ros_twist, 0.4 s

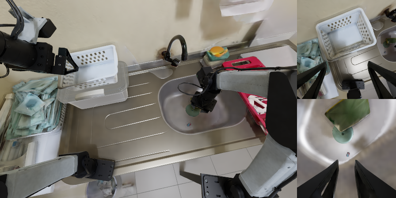R 334 -190 126, -1 0 -100, -46 -89 0, 38. L 270 321 466, 47 1 -88, -1 -100 -2, 98. Camera 49 3 716, 47 11 -87, 13 -99 -6

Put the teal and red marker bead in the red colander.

right_twist: {linear: {x: -0.125, y: 0.029, z: -0.126}, angular: {x: -0.01, y: 0.06, z: -0.20}}
right_gripper: {position: 0.038}
left_twist: {linear: {x: 0.000, y: 0.000, z: 0.000}, angular: {x: 0.00, y: 0.00, z: 0.00}}
left_gripper: {position: 0.098}
